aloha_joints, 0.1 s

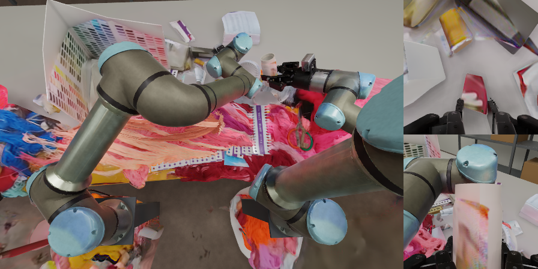R joints 53 -82 137 -148 -31 95, 532 -279 247, 56 66 -50, 77 -64 0, 51. L joints 43 -29 63 -126 -71 -263, 707 -110 17, 27 20 -94, 60 -80 0, 31. Camera 76 17 856, 32 -4 -95, -3 -100 3
[0.746, -0.513, 1.103, -2.196, -1.233, -4.594, 0.35, 0.917, -1.436, 2.387, -2.588, -0.534, 1.656, 0.59]

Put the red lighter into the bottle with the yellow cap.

[0.745, -0.529, 1.108, -2.183, -1.231, -4.603, 0.00, 0.917, -1.436, 2.387, -2.588, -0.534, 1.656, 0.12]
